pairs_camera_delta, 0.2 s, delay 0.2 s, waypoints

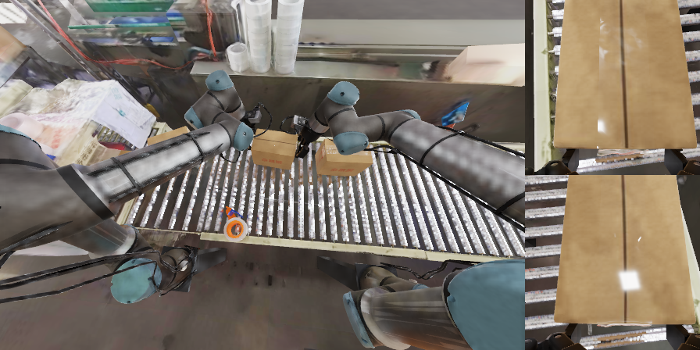R 161 -124 696, -22 33 92, 21 -90 37, 88. L -47 -161 725, 29 43 85, -22 90 -38, 88. Camera 740, -4 -39 -92

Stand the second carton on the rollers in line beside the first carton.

R: position x=+28 y=+2 z=-5 rotation rx=+0.1 ry=-2.5 rz=-4.5 | L: position x=+41 y=+17 z=-16 rotation rx=+0.1 ry=+0.3 rz=-1.8
